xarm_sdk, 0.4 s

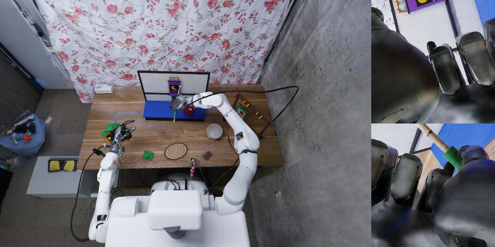R 654 12 280, 43 4 -90, -17 -98 -13, 13, tips 4 -161 235, 4 -183 237, 9 -149 145, 31 -152 139, 49 -153 126. L 520 284 252, 42 -88 23, 84 28 -47, 71, tips -41 132 229, -41 217 227, -17 158 128, 3 162 122, 21 171 111. Camera -80 -21 1379, 48 -2 -88, -2 -100 1
right.set_servo_cartesian([654.4, 11.6, 280.2, -172.0, -24.5, -13.3])
right.set_gripper_position(113)
right.move_thumb(4.1, -160.7, 234.9)
right.move_index(3.9, -182.5, 237.3)
right.move_middle(9.1, -149.4, 144.8)
right.move_ring(30.7, -152.4, 138.6)
right.move_little(49.4, -153.1, 126.4)
left.set_servo_cartesian([520.1, 284.3, 252.3, -63.9, 58.6, -131.9])
left.set_gripper_position(636)
left.move_thumb(-40.7, 131.8, 229.3)
left.move_index(-41.4, 216.7, 226.6)
left.move_middle(-17.0, 158.5, 127.7)
left.move_ring(3.2, 162.0, 122.0)
left.move_little(20.5, 171.0, 110.8)

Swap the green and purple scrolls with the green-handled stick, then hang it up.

right.set_servo_cartesian([621.3, -84.4, 263.8, -155.4, -5.2, -34.5])
right.set_gripper_position(0)
right.move_thumb(4.0, -160.3, 235.1)
right.move_index(4.0, -182.2, 237.2)
left.set_servo_cartesian([520.2, 284.4, 252.5, -63.8, 58.6, -131.9])
left.set_gripper_position(655)
left.move_thumb(-40.7, 132.0, 229.4)
left.move_index(-41.1, 216.0, 226.7)
